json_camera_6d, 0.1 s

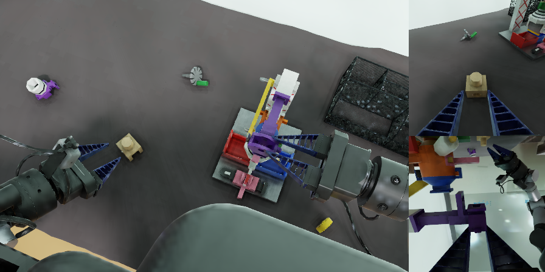R 116 18 674, -92 -33 18, -38 88 -30, 26. L -200 36 864, 67 -43 60, 67 70 -24, 41. Camera 892, 0 -33 -95
{"right": {"position": [0.116, 0.018, 0.674], "rotation": [0.061, 0.347, 0.936, -0.377, 0.876, -0.300], "gripper": 0.026}, "left": {"position": [-0.200, 0.036, 0.864], "rotation": [0.316, -0.565, -0.762, 0.670, 0.701, -0.242], "gripper": 0.041}}

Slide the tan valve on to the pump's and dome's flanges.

{"right": {"position": [0.118, 0.016, 0.674], "rotation": [0.060, 0.347, 0.936, -0.387, 0.873, -0.299], "gripper": 0.015}, "left": {"position": [-0.200, 0.036, 0.864], "rotation": [0.316, -0.565, -0.762, 0.670, 0.702, -0.243], "gripper": 0.040}}
